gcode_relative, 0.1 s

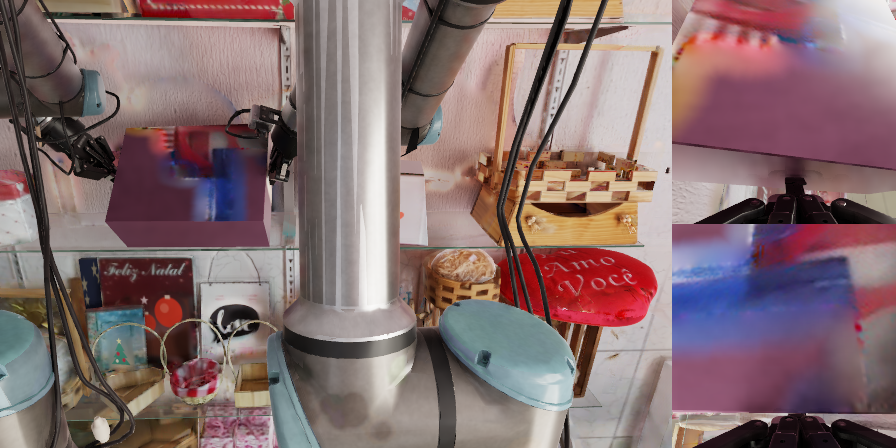R 623 25 131, 49 38 -79, 85 1 53, 0. L 624 337 129, 27 -55 -79, -95 -5 -29, 1. Camera -338 -59 421, 92 -5 -38, -5 -100 1

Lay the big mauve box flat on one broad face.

T1 G91 G1 X0.0 Y-0.2 Z-3.9 A0.0 B0.6 C0.1 S0.4
T2 G91 G1 X-0.1 Y-0.2 Z-3.7 A0.0 B0.7 C0.0 S0.0
